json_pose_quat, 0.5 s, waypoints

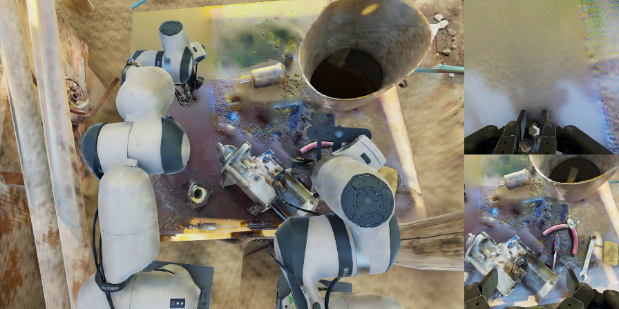R 343 -150 388, 44 1 -90, 1 -100 0, 89. L 721 276 15, 0 0 -100, -13 -99 0, 25. Camera 94 3 1139, 32 6 -95, 11 -99 -3
{"right": {"position": [0.343, -0.150, 0.388], "rotation": [0.001, -0.974, -0.007, -0.224], "gripper": 0.089}, "left": {"position": [0.721, 0.276, 0.015], "rotation": [0.002, -0.998, 0.063, 0.001], "gripper": 0.025}}

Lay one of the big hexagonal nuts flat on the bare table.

{"left": {"position": [0.716, 0.276, 0.018], "rotation": [0.001, -0.998, 0.063, 0.001], "gripper": 0.024}}
